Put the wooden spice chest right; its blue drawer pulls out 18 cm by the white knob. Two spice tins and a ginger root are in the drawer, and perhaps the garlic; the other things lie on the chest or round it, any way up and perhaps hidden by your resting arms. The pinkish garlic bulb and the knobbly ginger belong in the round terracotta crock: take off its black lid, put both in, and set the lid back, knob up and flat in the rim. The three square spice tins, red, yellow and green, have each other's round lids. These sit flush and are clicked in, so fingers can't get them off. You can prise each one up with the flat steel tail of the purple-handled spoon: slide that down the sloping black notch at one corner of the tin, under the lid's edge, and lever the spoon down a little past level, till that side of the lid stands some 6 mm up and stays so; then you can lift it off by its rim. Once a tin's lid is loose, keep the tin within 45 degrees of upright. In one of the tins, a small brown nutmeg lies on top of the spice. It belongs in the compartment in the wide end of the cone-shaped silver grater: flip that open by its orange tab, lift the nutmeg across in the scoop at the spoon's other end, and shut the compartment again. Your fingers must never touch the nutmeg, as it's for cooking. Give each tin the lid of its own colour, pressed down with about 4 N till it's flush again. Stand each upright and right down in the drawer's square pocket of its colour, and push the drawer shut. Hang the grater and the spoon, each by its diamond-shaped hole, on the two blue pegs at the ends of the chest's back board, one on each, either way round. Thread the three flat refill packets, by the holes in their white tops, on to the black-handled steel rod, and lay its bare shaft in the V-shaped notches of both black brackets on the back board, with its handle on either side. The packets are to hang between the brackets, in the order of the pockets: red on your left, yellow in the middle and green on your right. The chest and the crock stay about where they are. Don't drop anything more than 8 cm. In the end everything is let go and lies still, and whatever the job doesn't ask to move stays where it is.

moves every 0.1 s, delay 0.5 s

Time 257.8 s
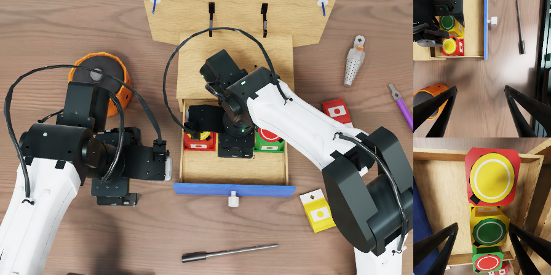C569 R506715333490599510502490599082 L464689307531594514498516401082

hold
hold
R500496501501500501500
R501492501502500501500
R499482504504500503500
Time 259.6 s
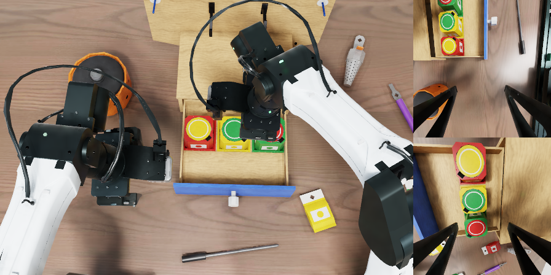C569 R522698340488597519511482598082 L464689307531594514498516401082

R544499508500545507491
R541495515503546508491
R536499522505547508487
R532504527505547508491
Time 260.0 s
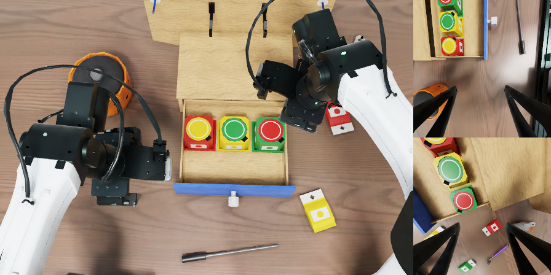C569 R541693342492597524542482589076 L464689307531594514498516401082

R530510531504548508500
R530517535503548508500
R531520538504549509500
R532519540505549509500
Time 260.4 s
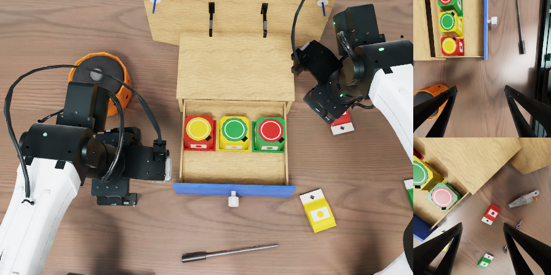C569 R554692347496596528577485562063 L464689307531594514498516401082

R533519540505547509500
R534521539504545508500
R536523543504536506500
R538524547503528504500
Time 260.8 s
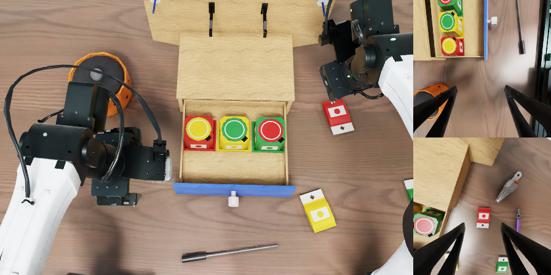C569 R563696358503594533597489521059 L464689307531594514498516401082

R532529544502517502500
R524534537500509501500
R513535520498504500500
R506533509
